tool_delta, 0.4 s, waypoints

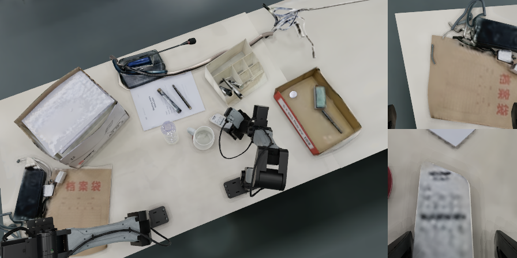R 150 1301 342, -61 70 38, 51 -2 86, 70. L -466 979 -122, -52 85 -9, -17 0 99, 98. Camera 1331, 0 97 23, 100 0 0

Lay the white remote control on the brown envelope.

R489491505501496505459 L500500500500500500501
